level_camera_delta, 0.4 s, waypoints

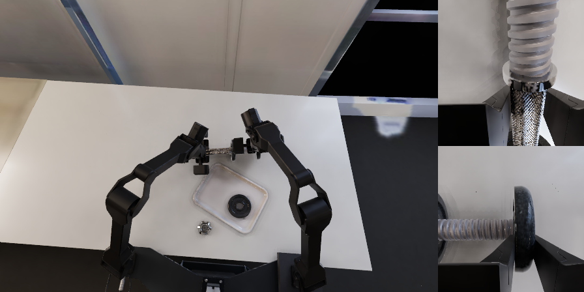R 169 819 380, 15 95 28, 99 -16 2, 13. L -37 892 388, 34 88 33, -4 -34 94, 20. Camera 914, 1 90 43, 100 -1 0

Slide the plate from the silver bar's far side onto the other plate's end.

R492501500500500500487 L500500500500500500480
